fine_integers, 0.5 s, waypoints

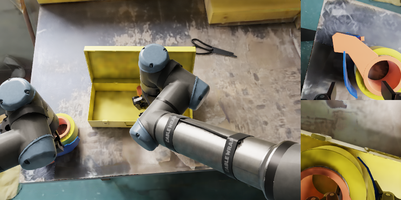R 473 -29 52, 0 0 -100, -14 99 0, 49. L 393 285 100, 0 1 -100, 97 23 0, 71. Camera 83 23 957, 42 -4 -91, -13 -99 -1
47296,-2907,5243,-2195,31319,-18,4895,39284,28533,9989,-19474,-24629,-118,7057

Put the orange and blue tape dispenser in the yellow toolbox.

47271,-2991,5046,-2197,31336,-35,1402,39284,28533,9998,-19479,-24611,-102,7041
